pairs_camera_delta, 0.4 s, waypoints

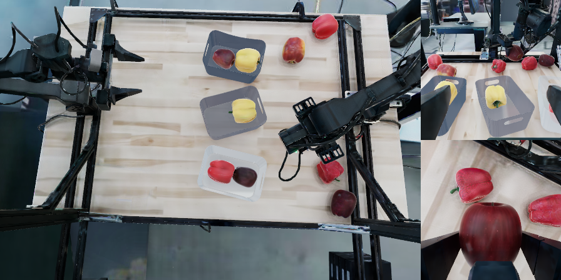R 311 -21 857, 24 10 97, 42 89 -20, 69. L -183 -165 731, 99 6 15, -3 98 -21, 80. Camera 959, 0 -21 -98

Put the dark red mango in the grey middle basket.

R: position x=-146 y=-12 z=-23 rotation rx=-6.1 ry=-9.6 rz=+7.2 grip=-41 | L: position x=+0 y=+0 z=+0 rotation rx=-0.1 ry=+0.0 rz=+0.0 grip=+1
